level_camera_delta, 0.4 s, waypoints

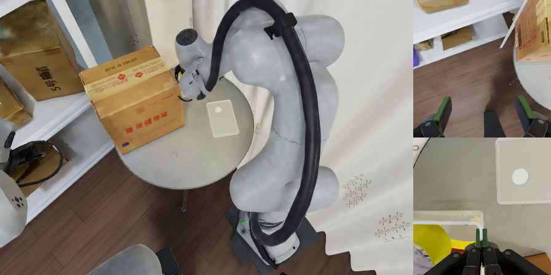R -38 914 716, 6 98 17, 14 16 -98, 4. L -429 581 250, -24 87 42, 86 -1 50, 90. Camera 988, 0 88 47, 100 0 0

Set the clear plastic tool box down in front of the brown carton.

R547447361495517498496
